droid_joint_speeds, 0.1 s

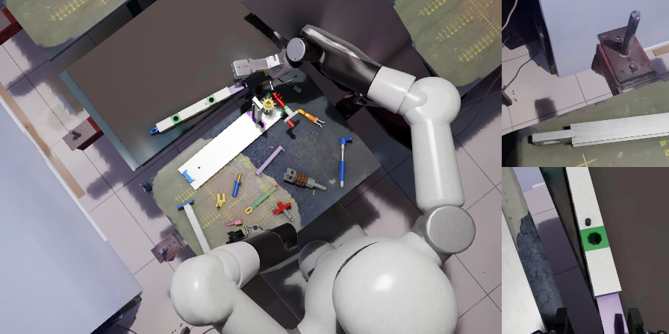R joints 88 36 -103 -55 62 18 48, 608 -126 71, 28 63 -72, 92 -40 1, 50. L joints -121 1 142 -126 88 -64 -3, 256 198 12, 19 50 -84, 94 -35 0, 24. Camera 329 67 1302, 6 -5 -100, -63 -77 0

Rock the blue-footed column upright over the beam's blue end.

[-0.02, -0.06, 0.01, 0.04, 0.00, -0.01, 0.00, 0.28, 0.00, 0.00, 0.00, 0.00, 0.00, 0.00, 0.00, 0.67]
